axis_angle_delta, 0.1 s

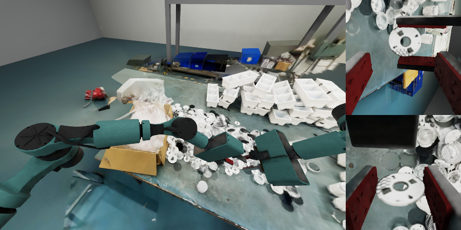R 554 -280 165, 15 40 -90, 98 -19 7, 32. L 558 -238 181, -17 -83 -53, -15 -51 85, 44. Base. Camera 389 -1 601, 70 0 -72, 0 -100 0

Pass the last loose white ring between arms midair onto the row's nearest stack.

right position: 0.0 0.0 0.0; gripper: 2.6
left position: -0.1 2.7 1.4; rotation: -0.26 0.92 0.30 0.1; gripper: 4.2
base: 0.0 0.0 0.0
